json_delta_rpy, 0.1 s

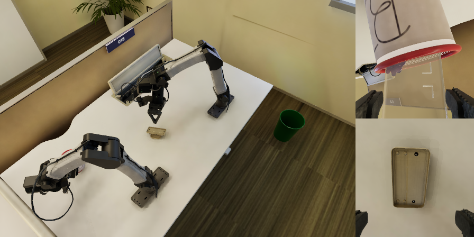R 191 35 111, -17 34 -92, 45 -81 -38, 77. L 336 470 128, 62 -56 -55, 76 61 24, 54. Camera -343 553 1095, 36 -47 -81, -79 -61 0

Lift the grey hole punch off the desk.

{"right": {"rotation": {"roll": 0.0, "pitch": 0.2, "yaw": 0.0}, "grip": 0.93}, "left": {"position": {"x": -1.4, "y": 0.9, "z": -1.7}, "rotation": {"roll": -0.5, "pitch": -0.2, "yaw": 0.3}, "grip": 0.44}}
